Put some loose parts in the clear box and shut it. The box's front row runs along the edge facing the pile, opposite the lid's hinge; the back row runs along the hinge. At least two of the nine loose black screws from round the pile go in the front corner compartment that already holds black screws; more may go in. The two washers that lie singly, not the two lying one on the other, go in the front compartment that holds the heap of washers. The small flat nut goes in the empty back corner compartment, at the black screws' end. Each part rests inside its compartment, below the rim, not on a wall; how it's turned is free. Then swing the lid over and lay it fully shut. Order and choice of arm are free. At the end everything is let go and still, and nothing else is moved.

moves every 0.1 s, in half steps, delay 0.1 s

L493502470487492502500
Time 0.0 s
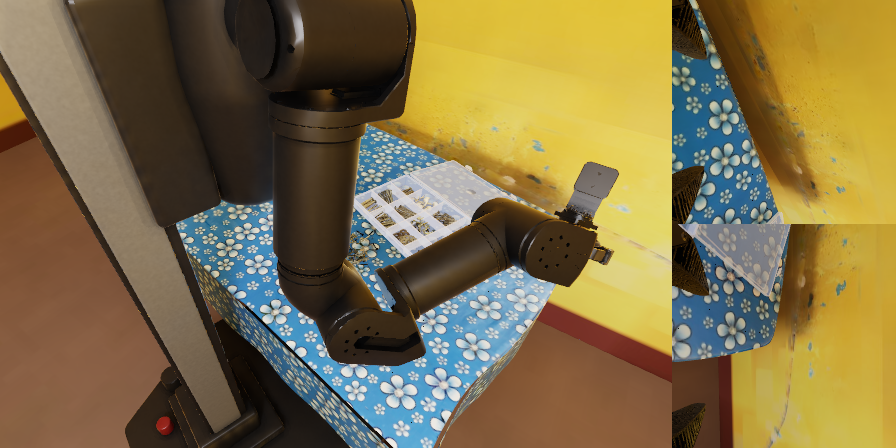C544 R613646390551558563578498438093e500606324 L514646524576559528535499406093e417607437

L488502441473484504500
L496498450480488502500
L495496452483488501500e489498488
L487502439473482504500e493500485
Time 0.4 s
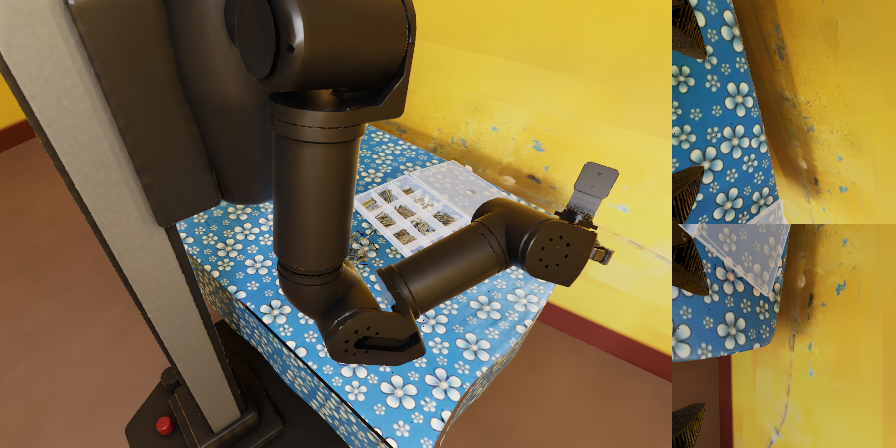C544 R613646390551558563578498438093e500606324 L512647516573564526543487411093e420607433

L489500452482488504500
L495494454482488502500
L488500437473484504500
L497496454481488500500e501500492
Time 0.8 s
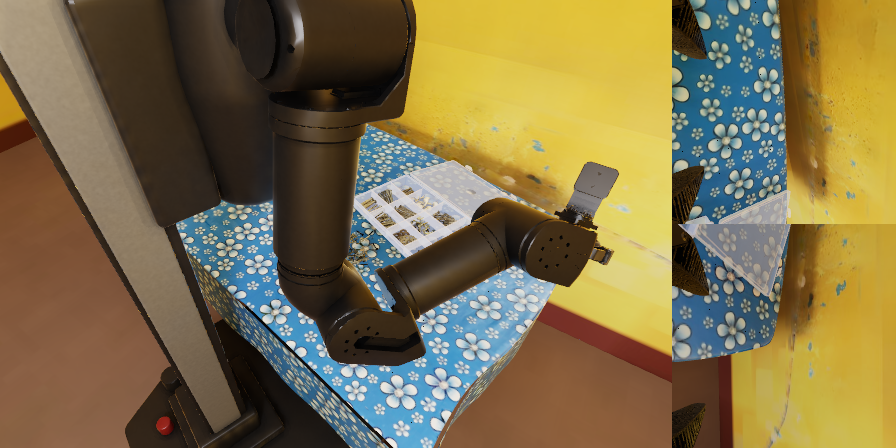C544 R613646390551558563578498438093e500606324 L509647504568570522553474419093e420607430

L488498460491498508500
L481504443490504516500
L494498456495506509500
L493498453500516513500
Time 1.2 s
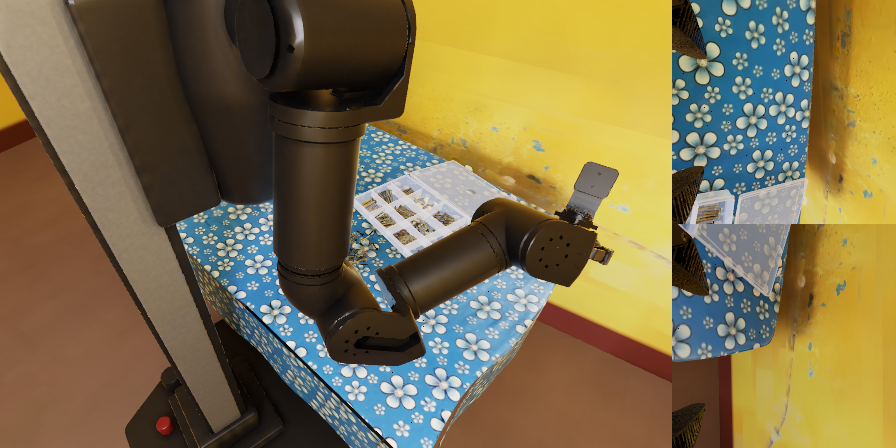C544 R613646390551558563578498438093e500606324 L508647494564575517555470422093e419607429

L482500441504524520500
L485504457502518520500e423476607
L484502486501508517500e447480594
L477500469503516522500e457474602
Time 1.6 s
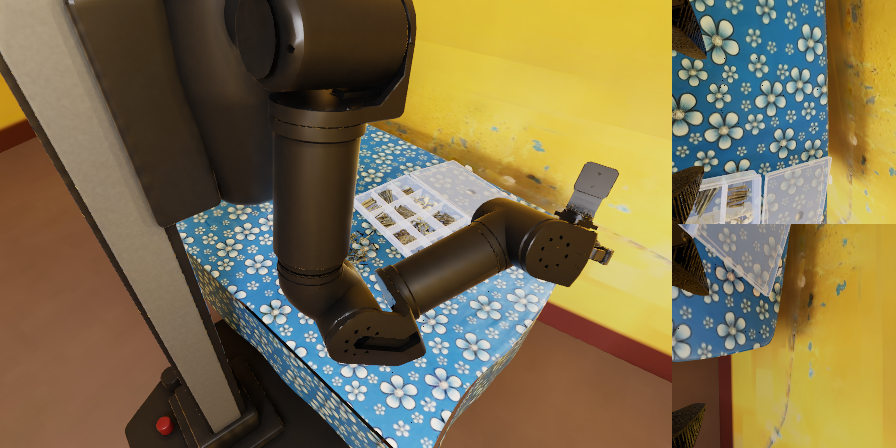C544 R613646390551558563578498438093e500606324 L508648485561579511548474416093e411605437

L473498449506526527500e463468608
L473502430507534530500e480466609
L475506424508536532500e501470597
L476508426509534530500
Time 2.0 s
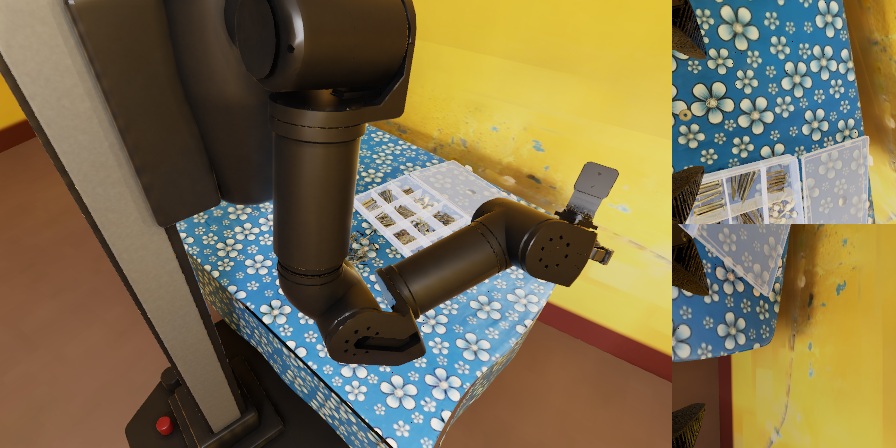C544 R613646390551558563578498438093e500606324 L504647474548587505537484409093e406600455

L484508429506534525500
L485508427504534525500e527456596
L482506428506532527500e538450600
L477508431509534529500
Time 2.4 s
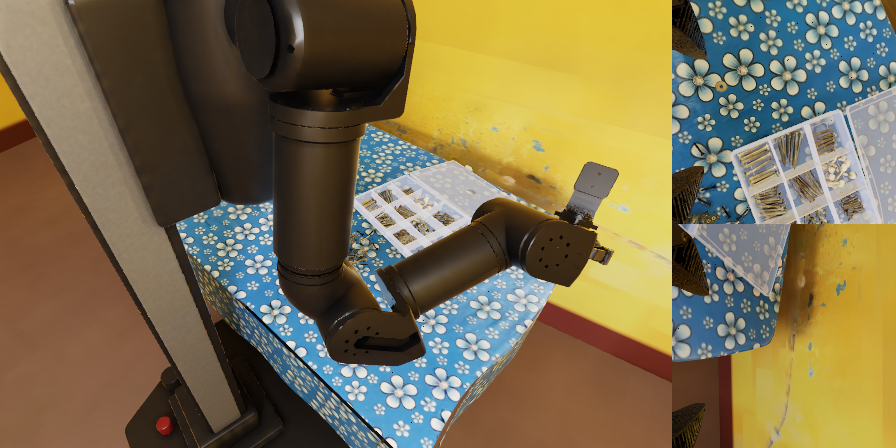C544 R613646390551558563578498438093e500606324 L501648459532595499518492402093e412594471

L480508428508534526500
L485506433507530523500e580450569
L486504449506526521500e579444567
L485504463507522517500
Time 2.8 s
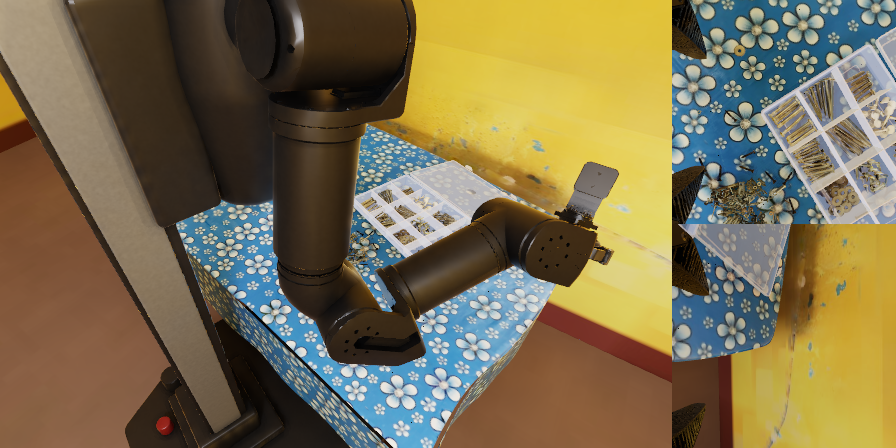C544 R613646390551558563578498438093e500606324 L497649445515599497498498400093e424586484

L492504480505512510500
L494502481502510507500
L494500479502510507500e539476515
L497500478502510507500e544476515
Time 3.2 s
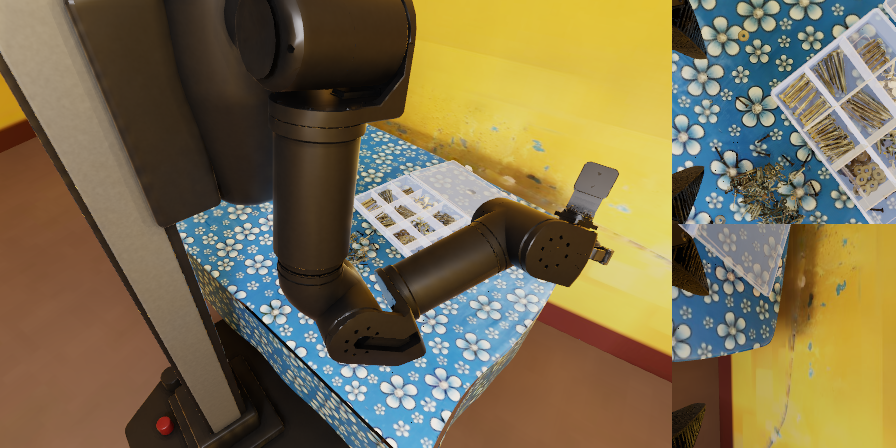C544 R613646390551558563578498438093e500606324 L495649440507600499489499401093e434581489

L497500484502508507500
L496502486502508507500
L498502487502506505500
L499500485502506505500e534476512
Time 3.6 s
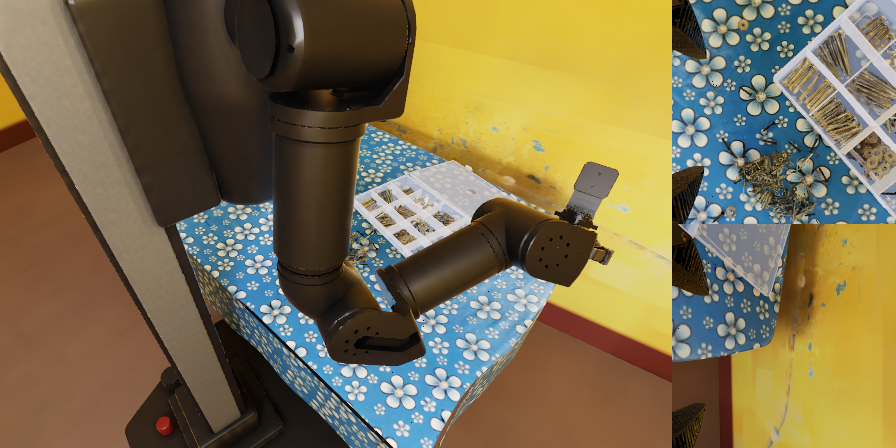C544 R613646390551558563578498438093e500606324 L495649436502600499483500401093e441578491

L496500486502506505500e536472512
L498500493501506503500
L499500496
hold
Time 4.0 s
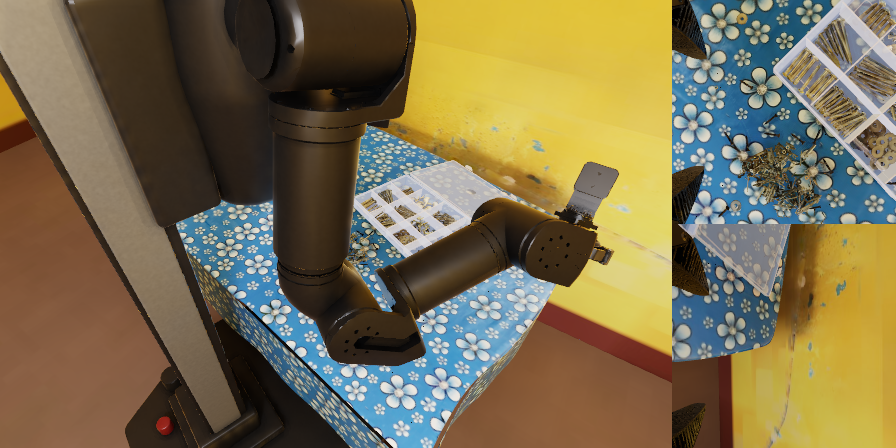C544 R613646390551558563578498438093e500606324 L494649434500600500480500402093e446575492

hold
hold
hold
L504514527500496500476
L509526554500492500476
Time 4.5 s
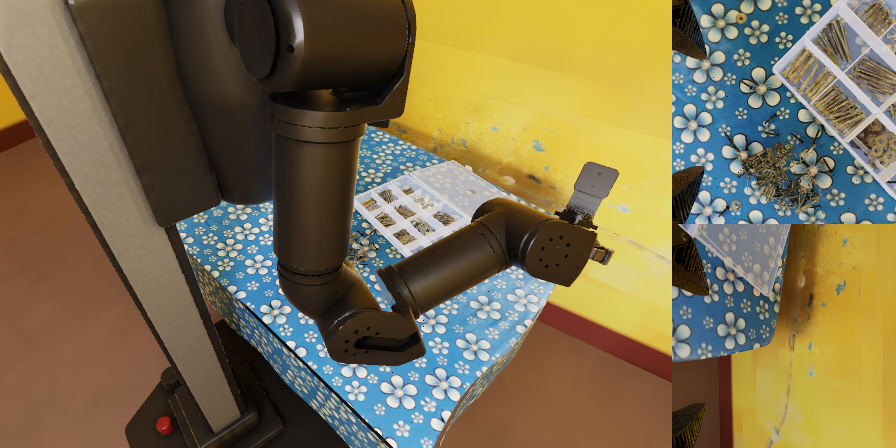C544 R613646390551558563578498438093e500606324 L494650434500600500480500402091e446574493

L507522553502492501479e493470521
L509522549502494501465e497468520
L510526563503494499473
L510532575502492501480
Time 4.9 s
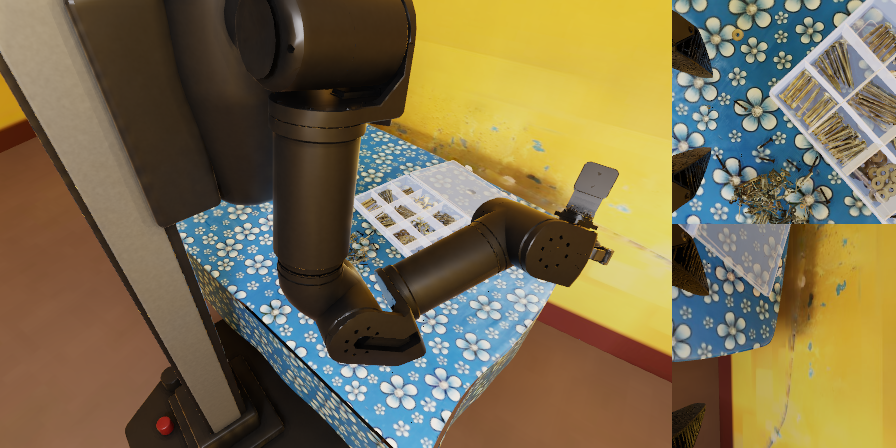C544 R613646390551558563578498438093e500606324 L496655443500600499483499401057e444570495

L507518547502494501492
L508520545502494501482
L509526549500494500483
L508526558502494501487
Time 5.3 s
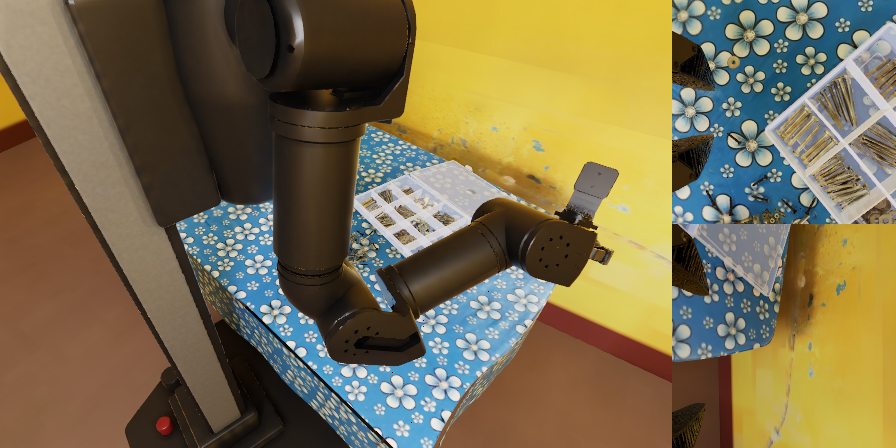C544 R613646390551558563578498438093e500606324 L498660454500600500487500401036e442569496

L505520546500494500495
L505518535
L502518530502496501500
L503514522
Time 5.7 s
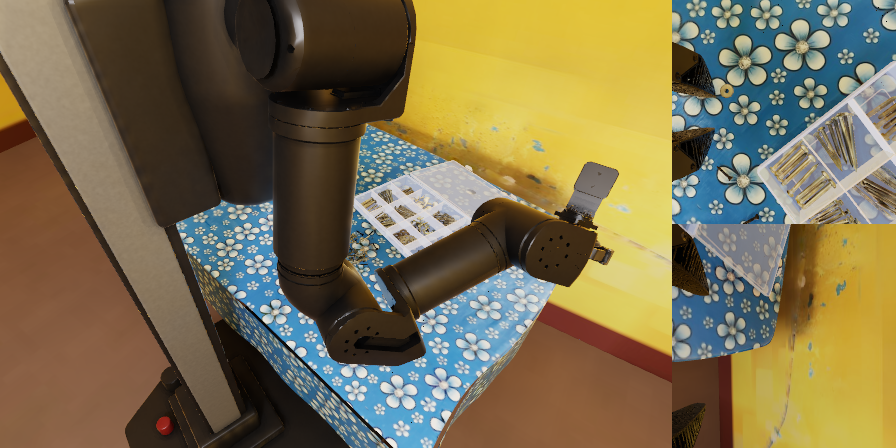C544 R613646390551558563578498438093e500606324 L500664462500600500490500401027e441569497

L503512516500496500500
L504510514
L502510513e503492503
L501508515e505490504
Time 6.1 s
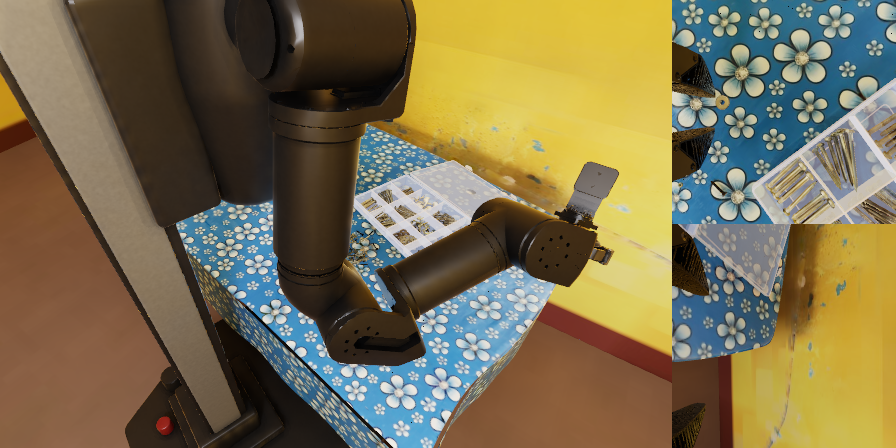C544 R613646390551558563578498438093e500606324 L501666465500600500492500400027e441569497

L501508517502496501500
L501506515
L499504508
hold
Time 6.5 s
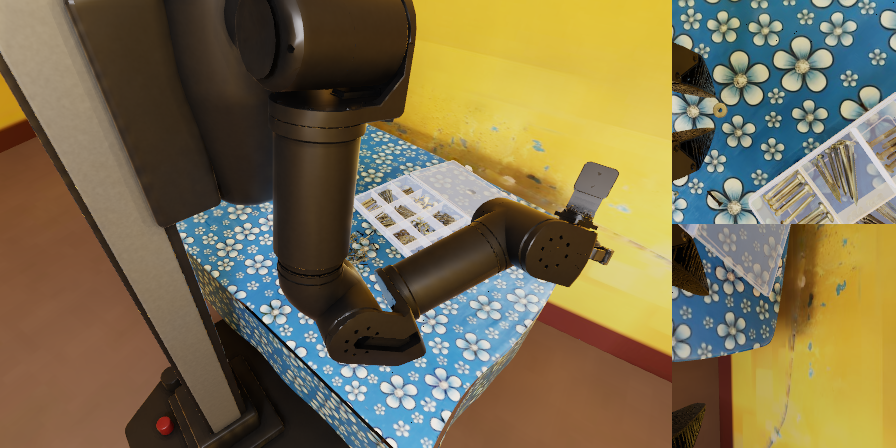C544 R613646390551558563578498438093e500606324 L501667467500600500493500400027e442568497

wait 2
L499516502
L497534503
L496532499
L498522495
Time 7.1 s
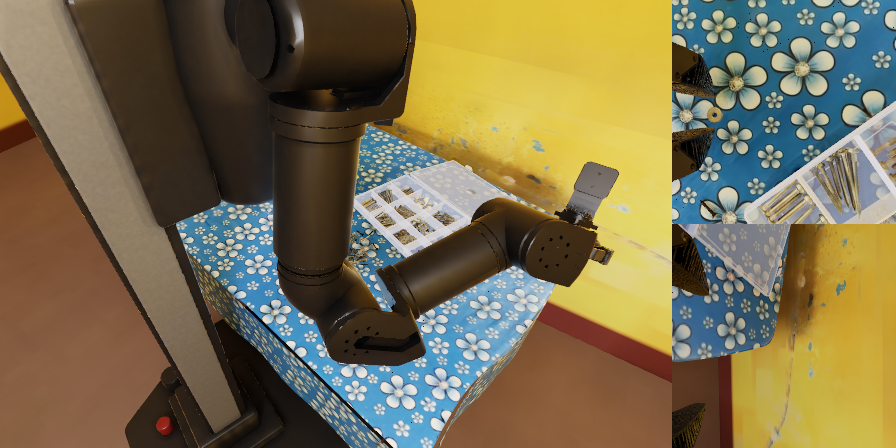C544 R613646390551558563578498438093e500606324 L501671468500600501493501400027e442569497

L501512496
L499510497
L501506498500500500495
L501502498500500500495
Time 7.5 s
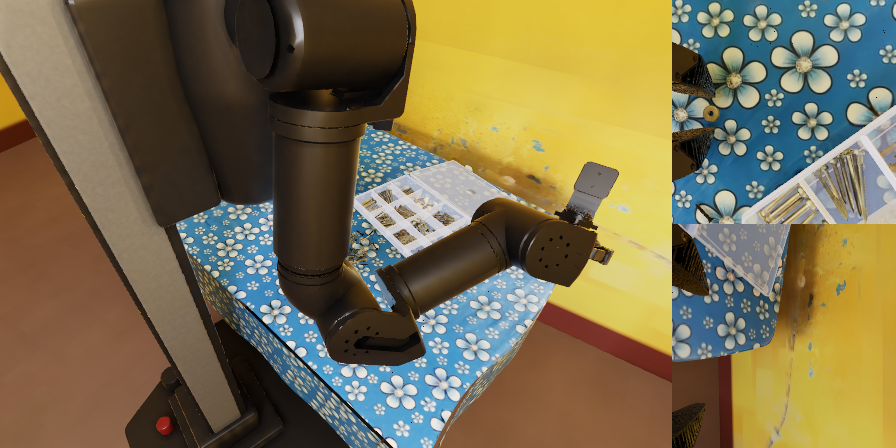C544 R613646390551558563578498438093e500606324 L500674468500600501493501400027e442570496

L501502498500500500492
L501502498500500500492
L501502498500500500492
L499502497500500500492
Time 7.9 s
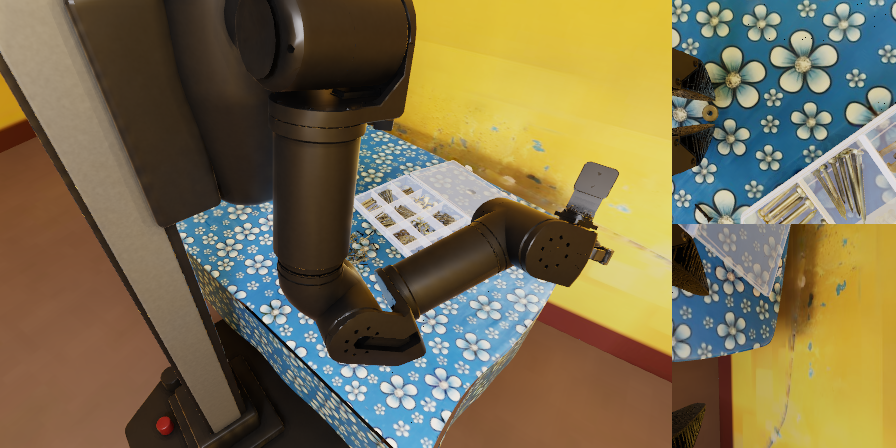C544 R613646390551558563578498438093e500606324 L501674468500600501493501400019e442570496

L498492499500500500492
L498484499500500500493
L503466499500500500494
L507452498500500500495
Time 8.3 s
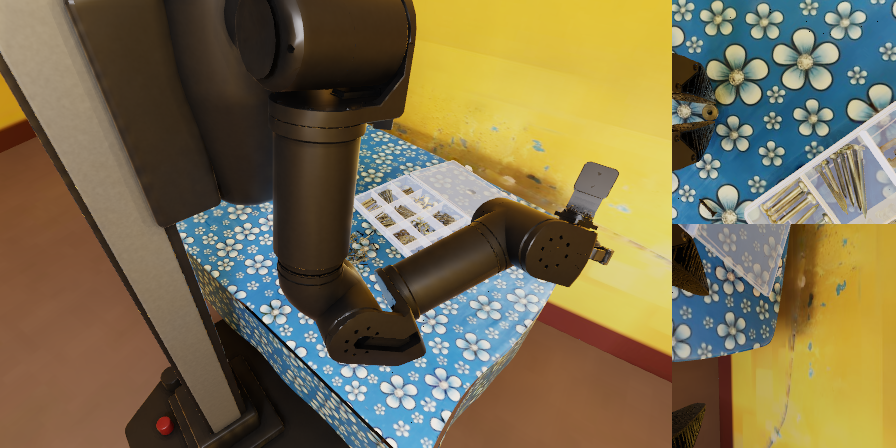C544 R613646390551558563578498438093e500606324 L500672467499600500494500400015e442570496

L509466499501502498506
L505486504
L499496504
L499498504
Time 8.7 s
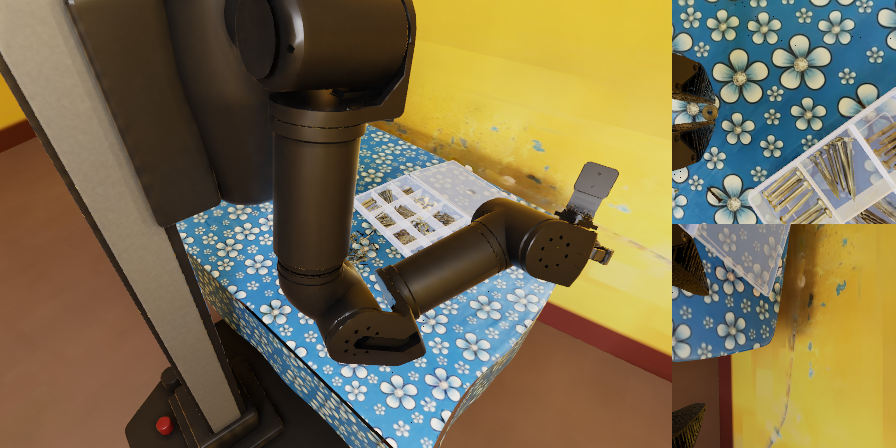C544 R613646390551558563578498438093e500606324 L501667466500600500493500400015e442568497

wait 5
L518484479
L534472457499500496500
L533478460
L528484461
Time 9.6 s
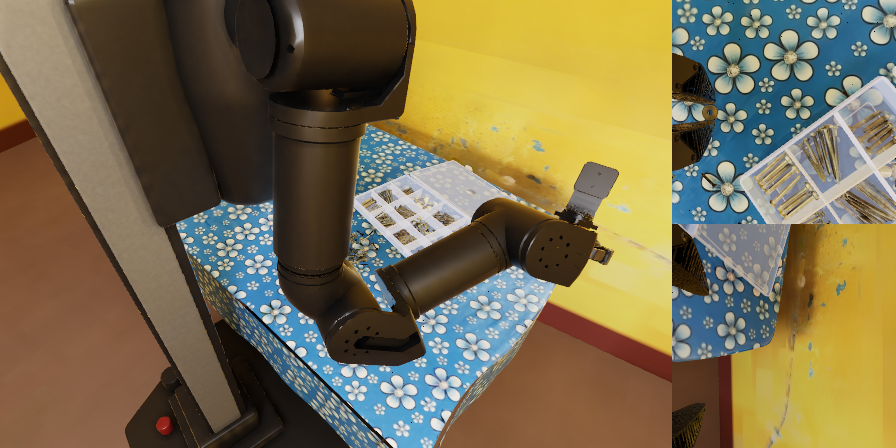C544 R613646390551558563578498438093e500606324 L504663462501600500493500400015e445568496

L536484451499498496500
L545482435
L541484436499502497500
L545486437499502496500
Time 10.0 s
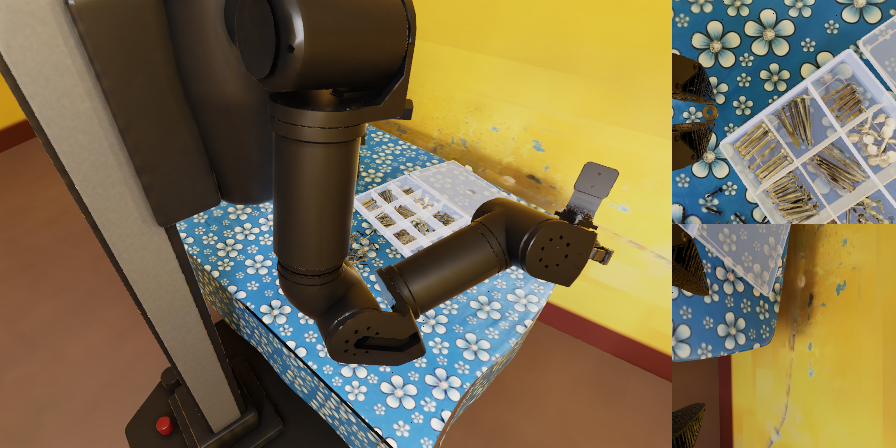C544 R613646390551558563578498438093e500606324 L511660453504600500494500400015e450570494

L544486439
L545490437499500496500
L547492436
L543494436499500497500
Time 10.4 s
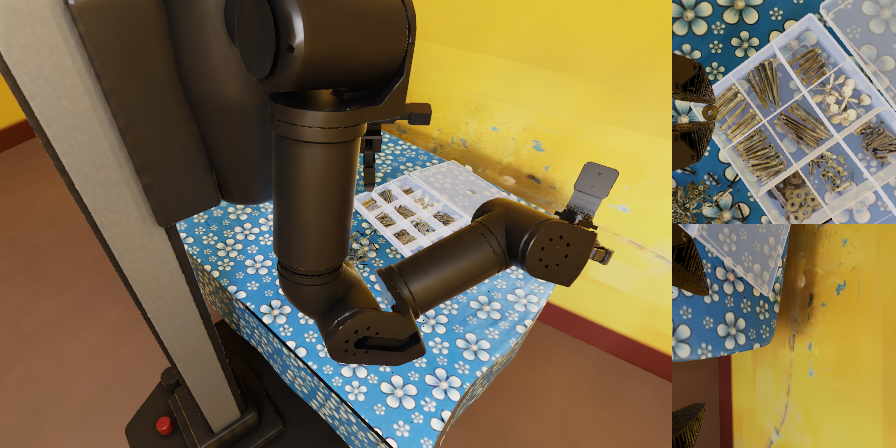C544 R613646390551558563578498438093e500606324 L520657441507600500493501400015e459572489

L543498436499500496500
L545502437
L543504435499500497500
L540514438499500497500e547500461
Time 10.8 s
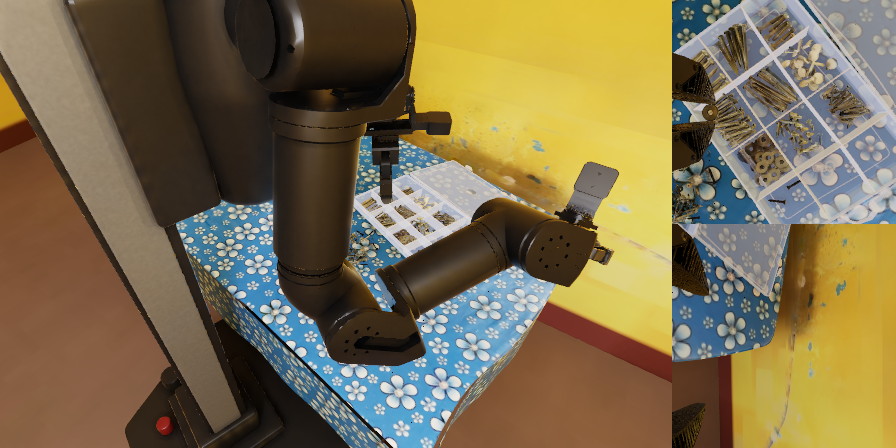C544 R613646390551558563578498438093e500606324 L529656429509600500493500400015e468574482

L538522443499500496500e543500460
L533524452
L523518463
L513522475501500498500
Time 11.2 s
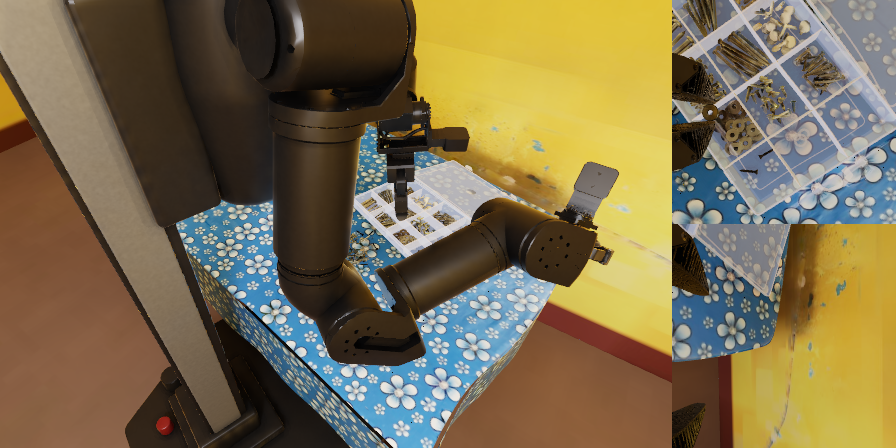C544 R613646390551558563578498438093e500606324 L537660419511599500493500400015e476574474

L508528484
L503530484
L505524487
L504518489498500499500
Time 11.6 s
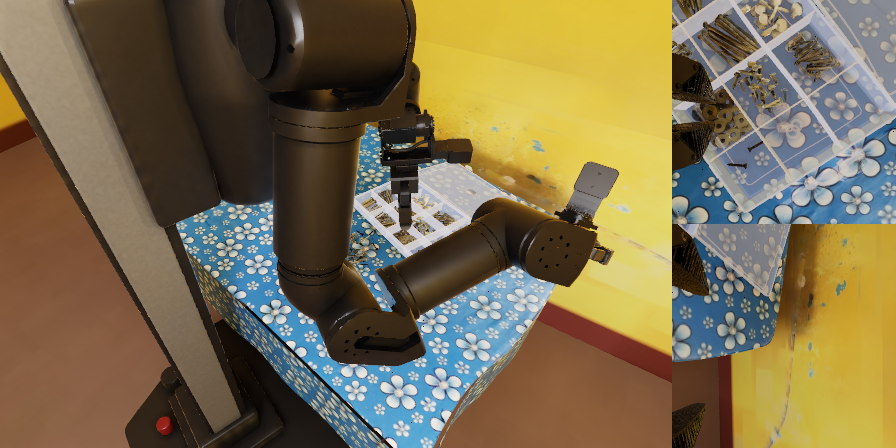C544 R613646390551558563578498438093e500606324 L539665416512599500493501400015e477576471

L501516490
L501516492
L501516490
L503512491501500498500
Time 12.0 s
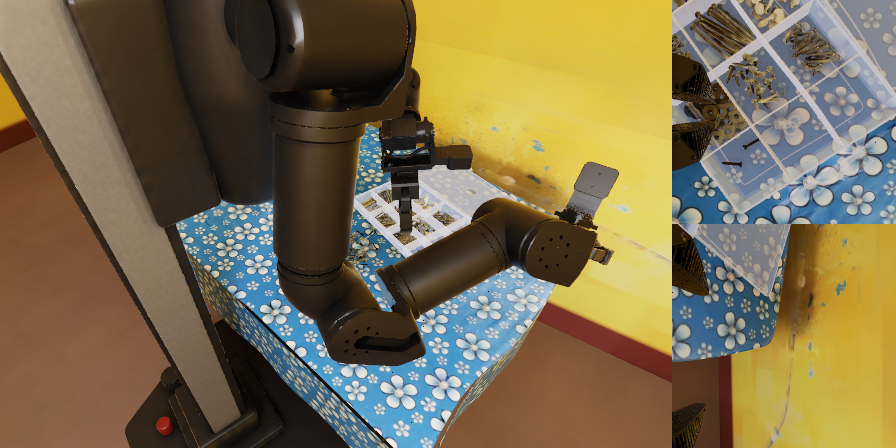C544 R613646390551558563578498438093e500606324 L539667415513599500493500400015e478577469

L500510494501500498514
L498508493498500499506
L498504495
hold
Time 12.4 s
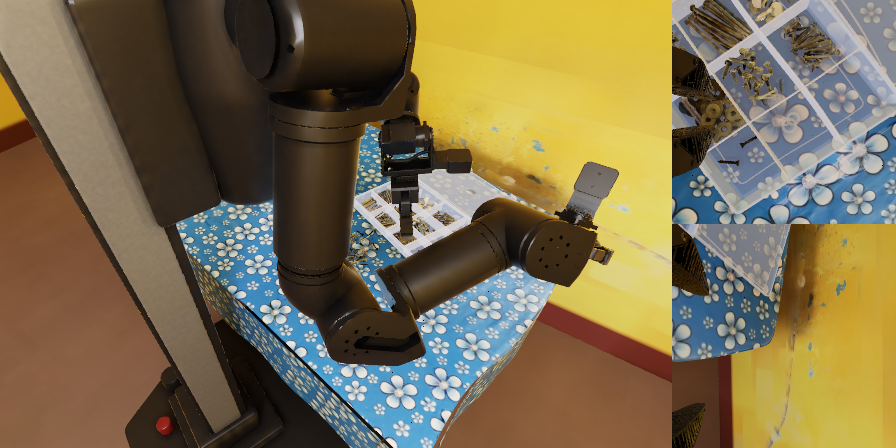C544 R613646390551558563578498438093e500606324 L540669414514599499493500400022e478577468

hold
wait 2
L501478498
L501454498
L475460493499494504500
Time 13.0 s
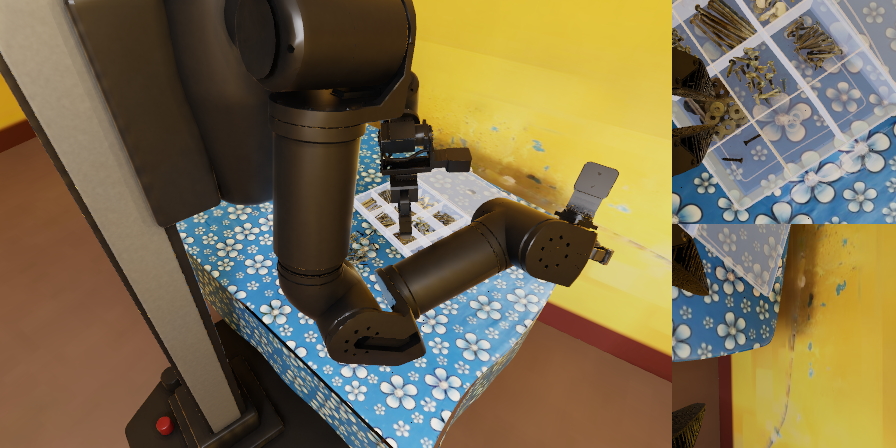C544 R613646390551558563578498438093e500606324 L539667414513599499493500400021e477577469

L445482488499486510500
L430496482498484512500
L431500479498486512500
L429502480498486512500e473508516
